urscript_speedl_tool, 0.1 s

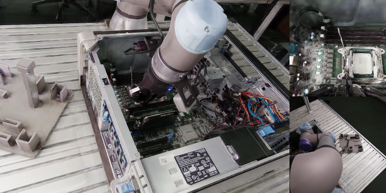R 92 447 383, -10 97 24, 92 0 38, 0. Camera 491, 16 74 66, 98 -21 0

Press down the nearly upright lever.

speedl(in_tool([0.139, -0.096, -0.114, 0.34, -0.01, 0.01]), a=5)
rq_move(255)
